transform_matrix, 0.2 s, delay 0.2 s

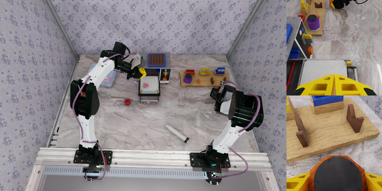R 413 -436 34, 82 -26 -50, -30 -95 0, 52. L 404 43 208, 0 -86 -51, -100 -1 2, 0. Camera -167 13 906, 53 4 -85, 3 -100 -2
right matrix: 0.479 -0.304 0.824 0.413 -0.155 -0.953 -0.261 -0.436 0.864 -0.003 -0.503 0.034; gripper: 0.052
left matrix: 0.025 -1.000 -0.001 0.404 -0.512 -0.012 -0.859 0.043 0.859 0.022 -0.512 0.208; gripper: 0.000

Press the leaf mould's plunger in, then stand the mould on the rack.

right matrix: 0.448 -0.182 0.875 0.417 -0.066 -0.983 -0.170 -0.413 0.891 0.018 -0.453 0.074; gripper: 0.040
left matrix: -0.002 -1.000 0.006 0.404 -0.504 -0.004 -0.863 0.042 0.863 -0.004 -0.504 0.214
